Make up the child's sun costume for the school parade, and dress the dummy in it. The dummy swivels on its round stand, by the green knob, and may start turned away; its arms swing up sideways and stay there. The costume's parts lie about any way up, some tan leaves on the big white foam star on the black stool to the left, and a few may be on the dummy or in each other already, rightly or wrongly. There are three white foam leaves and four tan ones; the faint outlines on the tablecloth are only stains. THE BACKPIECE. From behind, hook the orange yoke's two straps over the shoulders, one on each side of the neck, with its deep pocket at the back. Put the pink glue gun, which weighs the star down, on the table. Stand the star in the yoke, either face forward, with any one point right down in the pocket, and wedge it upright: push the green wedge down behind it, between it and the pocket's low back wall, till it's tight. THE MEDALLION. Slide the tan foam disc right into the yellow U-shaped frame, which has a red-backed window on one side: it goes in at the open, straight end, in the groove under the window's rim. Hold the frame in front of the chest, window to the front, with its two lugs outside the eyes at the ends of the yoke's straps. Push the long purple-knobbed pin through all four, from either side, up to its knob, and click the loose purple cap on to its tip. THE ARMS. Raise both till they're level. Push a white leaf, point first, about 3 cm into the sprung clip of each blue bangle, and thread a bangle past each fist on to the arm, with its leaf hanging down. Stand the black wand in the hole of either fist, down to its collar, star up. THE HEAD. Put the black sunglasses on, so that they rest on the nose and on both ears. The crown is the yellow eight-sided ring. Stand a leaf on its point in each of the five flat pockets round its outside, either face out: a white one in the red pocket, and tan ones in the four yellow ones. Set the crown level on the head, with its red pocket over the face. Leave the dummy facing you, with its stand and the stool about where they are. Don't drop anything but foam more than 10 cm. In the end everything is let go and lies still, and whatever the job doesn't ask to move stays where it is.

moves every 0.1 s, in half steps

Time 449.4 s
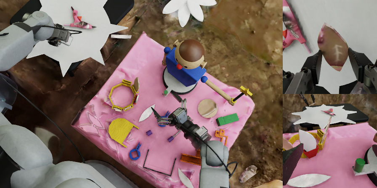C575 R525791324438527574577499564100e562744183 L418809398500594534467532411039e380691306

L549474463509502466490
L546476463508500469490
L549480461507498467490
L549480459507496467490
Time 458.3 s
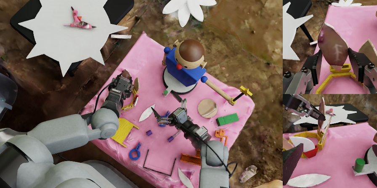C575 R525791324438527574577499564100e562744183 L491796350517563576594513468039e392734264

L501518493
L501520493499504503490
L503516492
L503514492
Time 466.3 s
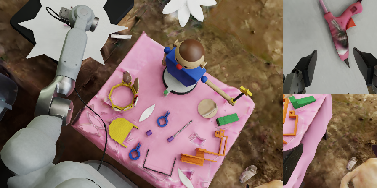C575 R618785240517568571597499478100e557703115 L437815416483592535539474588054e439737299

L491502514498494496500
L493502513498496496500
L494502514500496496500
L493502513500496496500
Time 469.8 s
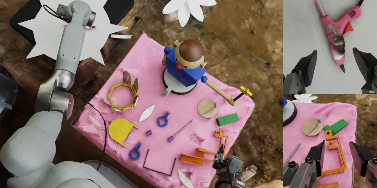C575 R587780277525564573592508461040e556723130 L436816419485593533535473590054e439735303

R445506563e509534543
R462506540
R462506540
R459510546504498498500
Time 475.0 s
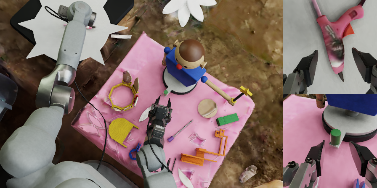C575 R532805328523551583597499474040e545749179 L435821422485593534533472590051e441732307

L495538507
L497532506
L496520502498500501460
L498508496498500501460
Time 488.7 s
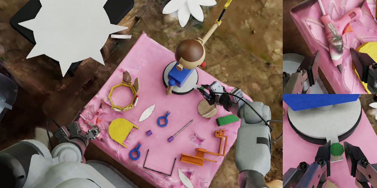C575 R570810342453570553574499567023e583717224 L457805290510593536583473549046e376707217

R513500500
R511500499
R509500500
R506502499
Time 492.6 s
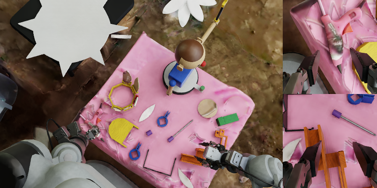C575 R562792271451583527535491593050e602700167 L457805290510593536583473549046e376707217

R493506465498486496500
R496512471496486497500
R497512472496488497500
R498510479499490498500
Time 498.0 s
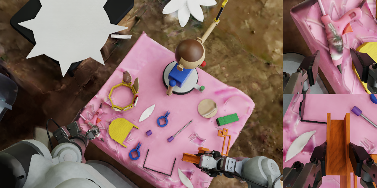C575 R560796263453586518520491598032e602700167 L457805290510593536583473549046e376707217

R490498498
R491500500
R491500500
R491498500
R490498498
R491500500
R491500500
R491500500
R493500499
R492500497
R495498498
R495498498
R496498500
R496498500
R496498500
R496500500
R496500500
R496500500
R496498500
R496498500
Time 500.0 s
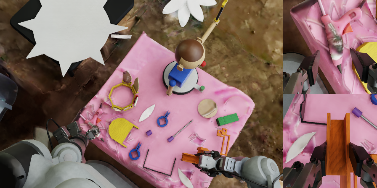C575 R559795263452586517519491598032e602701167 L457805290510593536583473549046e376708217

R494490505495510503490 L528488497497504495540
R491482514489518506490 L556476495494508489540
R489478517490520507490 L573466498494510485540
R492484515496512505490 L550476501497506490522
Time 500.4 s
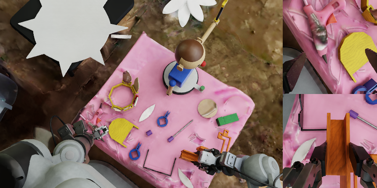C575 R558793265451585517531498595032e602701168 L466801290517593532583469546090e377711219

R496484513494512505490 L549476499497506490510
R493480517490518507490 L563474494494510488500
R495478521490520507490 L574466495494512485500
R498484514496512505490 L548476502499508489500
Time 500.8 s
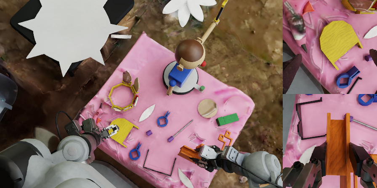C575 R556789268449584518542506591032e602702169 L477796289526592528583464542096e379715222

R496484513494512505490 L549478499497508490500
R495482516489518506490 L561474495496512488500e520530512
R495480521490520507490 L573466498497512486500e525536514
R497486515496514505490 L550476496497508490500
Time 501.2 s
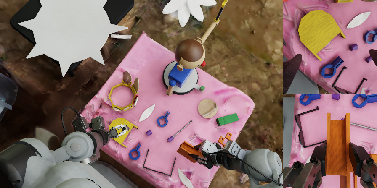C575 R555787270448583518551513585032e602702170 L487792288534591524583459537096e382720225

R496488513494514505490 L551476498499510489500
R491486514490518507490 L563474494498512488500
R491482518489520508490 L572468496497514486500
R495488512493512504490 L550476496497510490500
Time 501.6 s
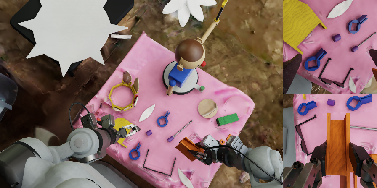C575 R554784273447582520561521577032e602703171 L499787287543588519583453531096e386726230

R493490513494512505490 L549476499500510491500
R492488515490518507490 L561472495499514489500
R491486518490520507490 L574468495500516487500
R495492512494514505490 L549480499500510491500
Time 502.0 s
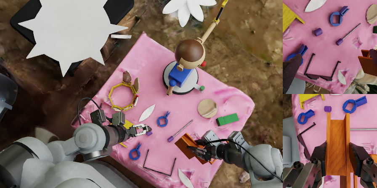C575 R554781276446581521568528567032e602703172 L510781287551585514582447523096e391732235

R492492511494514505490 L550480496500512491500
R491490514490518507490e518470513 L560476494500516491500
R489488517490518507490e536430526 L572468496501518488500
R504496507492510502490 L548478497502512490500
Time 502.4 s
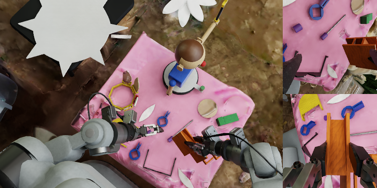C575 R551779280444579523574536557032e605697175 L521776286557581509580442515096e397737242

R505498504492512502490 L548480497503512492500e521518541
R497494511489518506490 L560476494502516490500e532524553
R499494512487520505490e525434530 L571470497503520489500
R501494506492512502490 L546482498503512494500
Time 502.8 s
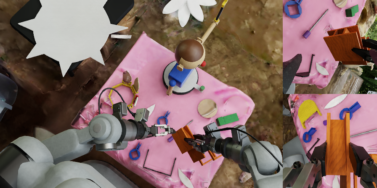C575 R551778282444579525579542544032e609688179 L532771285563577504577437505096e402741249

R497496511489516506490 L521492501
R488490520485526510490 L505500497
R492492524482530509490e512448536 Le496498518
R493492522482530509490 Le494498519
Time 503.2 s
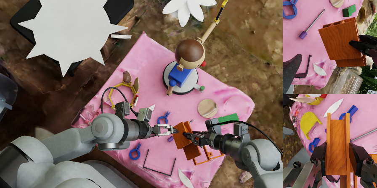C575 R549776287443577528582552523032e611681184 L533771285563577504577436505096e404742251

R491496521482530509490
R487496523483530511490
R487498523483530511490
R488498524481530512490e502484526
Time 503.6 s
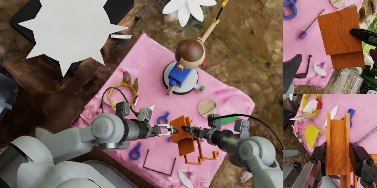C575 R547775292444576531580560496032e611679187 L533771285564577504577436505096e403742253

R486500525482530514490e502480530
R491504525483530511490
R495508521484530508490 Le494496514
R491506518486524507490 Le493496517
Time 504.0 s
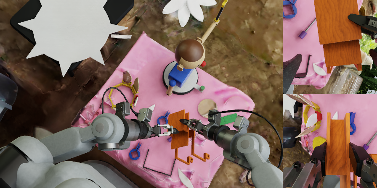C575 R546776297445576534572564474032e611677191 L533771285564577504577436505096e403741254

R489504513490518507490e501484524
R491502509496510505490e500478522
R497504504495508503490
R495502507493510504490
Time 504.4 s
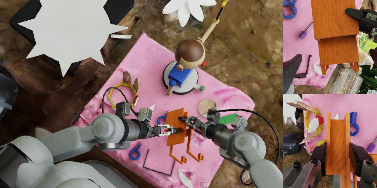C575 R544777299445576536566565462032e611675195 L533771285564577504577436505096e402741255

R494502510493512504490
R495502512494512505490
R494502510494512505490e498494514
R497502506496508502490e499492512 Le495498512
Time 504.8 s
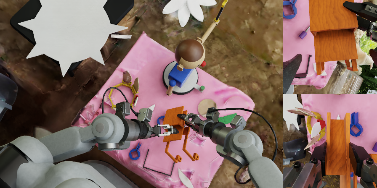C575 R544777301446576537560565454032e611675197 L533771285564577504577436505096e402741255

Le495498512
hold
hold
hold
L508512503498500501500
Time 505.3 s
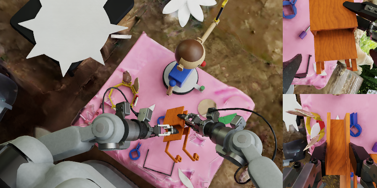C575 R544777301447576537560565453032e611674197 L533771285563577504577436505096e402741256

L516520505496500502500
L516520505
L514516502
L512514501
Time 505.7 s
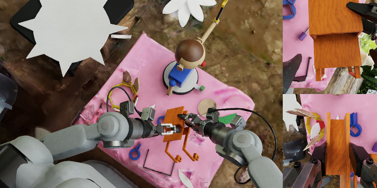C575 R544777301447576537560565453032e611674197 L536775286563578503578437506096e405742257

L511512499
L507508501
L508506498
L509506500
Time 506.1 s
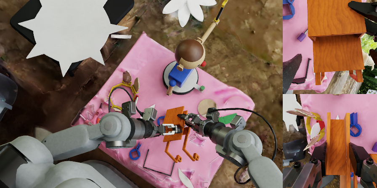C575 R544777301447576537560565453032e611674197 L537777286563578503578437506096e406743257

L511508499e507504510
L509508500e506502511
L504506500498500501460
L500502500498500501460
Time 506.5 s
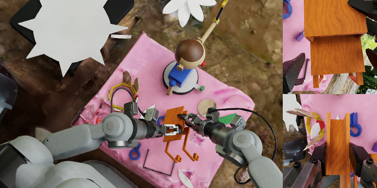C575 R544777301447576537560565453032e611674197 L539778286563578502577437506083e407743258

L498500501500500500460
L496500502501500502460
L497500504501500502460
L497502504501500502460
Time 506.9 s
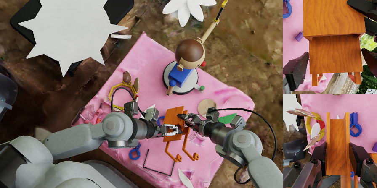C575 R543777301447576537560565453032e611674197 L539778286563578502577437506078e407743259

L498502501
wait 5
R500500500500500500514
R500500500500500500514
R500500500500500500512
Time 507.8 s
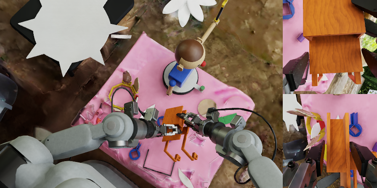C575 R543777301447576537560565453042e611674197 L538779286562579502578438506078e407743259

L504496498
L504496498
L502496499
hold
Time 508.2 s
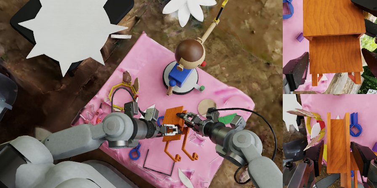C575 R543777301447576537560565453044e611674197 L539778286562578502578438506078e407743259

R511484492
R525468483
R535456482
R534454482
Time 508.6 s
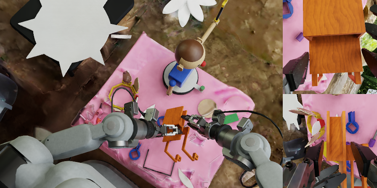C575 R548771298446576537560565453044e612671192 L539778286562578502578438506078e407743259

R518472491
R506490499
hold
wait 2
R528506485507494492496
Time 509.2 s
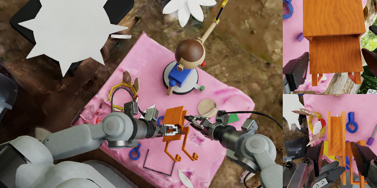C575 R550769297447576537561565455044e612669189 L539778286562578502578438506078e407743259

R554510474513490482500
R555510471510494486500
R543508475510492488500 L483480515506504499490
R547510473512492485500 L466460529512510501490
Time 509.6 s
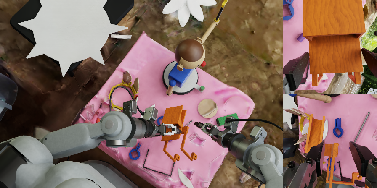C575 R561771292453578541571561465041e612668181 L536776287563578502578437502078e405742260

R555512471511492483500 L458450540517510502490
R532506479506496490500e500482482 L475468529512506501490
R531506482507494492500e499480485 L475466526512506501490
R544508477510490486500 L465458532514510502490
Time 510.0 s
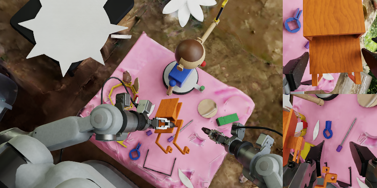C575 R568772288458579544578556473041e612666176 L530768293562578505578438492078e399738266

R559512471511492483500 L456448541517512502490
R538508482508498489500 L472468528510506502490
R536508483509496491500 L473470530512506501490e468468535
R544510477510492486500e495490473 L465462532514510502490e456454545
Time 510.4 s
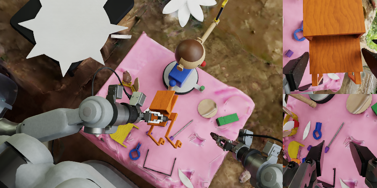C575 R576774284463579548585550482041e611665170 L523761299562578507578440481078e393732272

R559514469511494483500e493490465 L456452545519510501490
R537508481506496490500 L475470529512506501490
R537508481506496490500 L475474534510506502490
R547508478510492486500 L468468542513510502490e455436544
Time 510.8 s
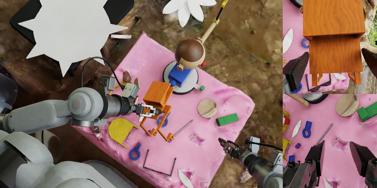C575 R585775280468579552590543489041e610664165 L517754305562578510577443471078e385723278

R560512469512492485500 L459460560520510503490e444412549
R539510480506496490500 L475478538513506502490
R540510481506498490500 L477482539513508502490
R547508478512492485500 L473478552514512502490e460422528
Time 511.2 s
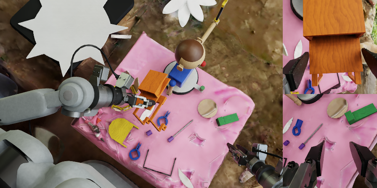C575 R593777276473578557594535497041e608664160 L512748313563577513574446460078e378711285

R559514467511492483500 L464474573520510503490e453402531
R537512476506496490500 L473490548513504504490
R536512479506496490500 L480494549511504503490
R545512474510494486500 L480492560513510502490e480436517
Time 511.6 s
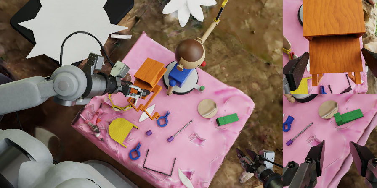C575 R600777273476576560596527504041e607665156 L509745320562577515572451451078e372700288

R560518464511494483500 L472488585519510501490e478424518
R536514474504496491500 L477498555511504503490
R537514476504496491500 L482502552509504504490
R546512476510492486500e493514481 L486500564513508502490e496456518
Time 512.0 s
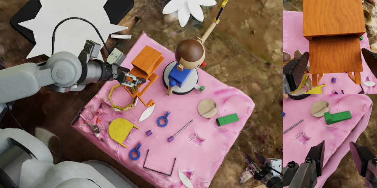C575 R609779268481573565598516511041e606665153 L505743333563575518568457441078e369689291

R560518464511492483500e491516478 L482498586517508502490e495446521
R539512475507498492500 L482502557511504503490
R540510477506498490500 L483504554510504502490
R546510476510492486500 L487500566513508500490e501454520
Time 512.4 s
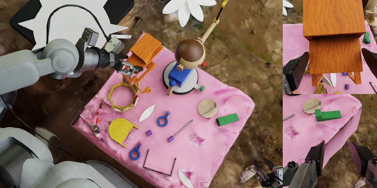C575 R618781265484569570598506517041e604667150 L503743345564574521564463433078e369682294

R561516466511492483500 L481502584515508503490e504438529
R540516472504496491500 L484504556509504504490
R516512483 L484504556510504502490
R502504495 L487502566514508502490
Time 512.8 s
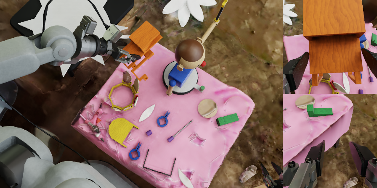C575 R624782261486568572598500519041e604668150 L501742356565572523560470426078e370674298

R499504498 L481504584515508503490e512456528
R501504497 L486502555510504502490e510466520
R501504497 L482504557511504503490
R501504497 L484502565513508502490
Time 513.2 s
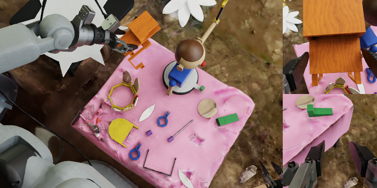C575 R624782261486568572598500519041e604668150 L499743365565572525556476421078e372669302

R498504496 L482500586517508502490
R498504496 L485504558510504502490
R501504497 L488508524530528514490
R501504497 L494504505555558523490
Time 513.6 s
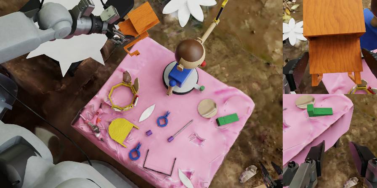C575 R624782261486568572598500519041e604668150 L497742376566570527540497409078e375664306

L497502504563568526490
L497502506565566525490
L496500505565566525490
L496502502563568526490
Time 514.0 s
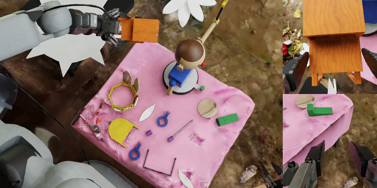C575 R624783261486568572598500519041e604668150 L497743375566570527495541409078e375663306

L498500505563566526490
L498500505565566525490
L499498503563568526490
L499500503563568526490
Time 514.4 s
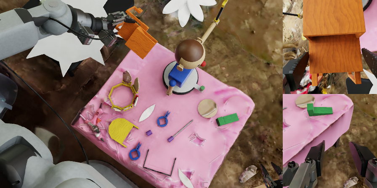C575 R624783260486568572598500520041e604668150 L497743375566570527441570460078e376662307

L501496506565568525490
L500498504562568524490
L501498502562568524490
L499498503564568523490
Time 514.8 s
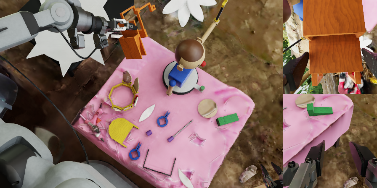C575 R624783260486568572598500520041e604668150 L497743376566570526425560529078e376661308

L502498499562568524490
L503498496562568524490
L503500496563568526490
L502500495562568524490
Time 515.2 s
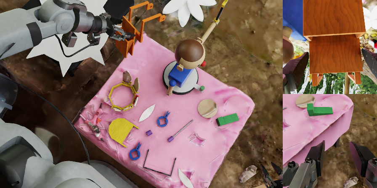C575 R624783260486568572598500520041e604668150 L497743376566570527447519583078e377660309

L505514502537554510490
L509528509508540498490
L496544522502532499490
L491548525503532501490
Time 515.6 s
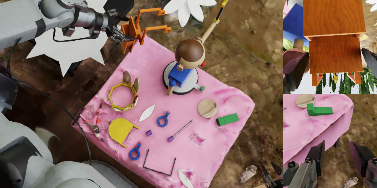C575 R624783260486568572598500520041e604668150 L500746377573567512476509597078e385653316

L493550522503534501490
L495548525503534501490
L495548525502534499490
L500544525502534499490
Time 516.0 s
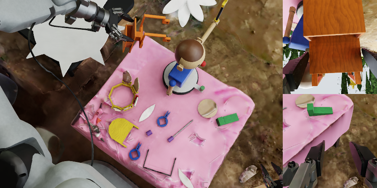C575 R624783260486568572598500520041e604668150 L502753379576565496499508600078e399648326

L502546521502532499490
L509542518504532498490
L515542512504534498490
L521542509504534498490
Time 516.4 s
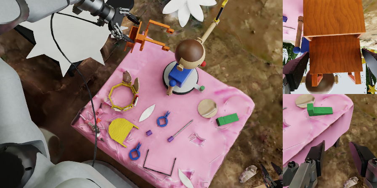C575 R624783260486568572598500520041e604668150 L505762380574563475527506596078e418655335

L524538508504532498490
L521534505504526500490
L519526506504520500490e548552509
L510514506502510499490e520534503
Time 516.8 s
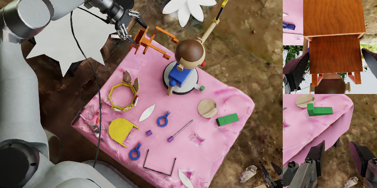C575 R624783260486568572598500520041e604668150 L510768379569563464544504590078e431665338

L508510507501508497490
L508510503502510499490
L510510502502510499490
L508506503502510499490
